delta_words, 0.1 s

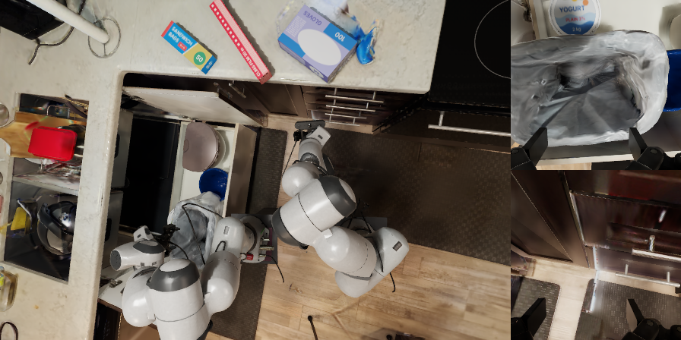R -46 1265 172, -2 89 46, 100 1 2, 88. L -662 1112 -337, 9 100 -2, 23 0 97, 87. Camera 1775, -24 97 -1, 97 24 0

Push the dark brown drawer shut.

done
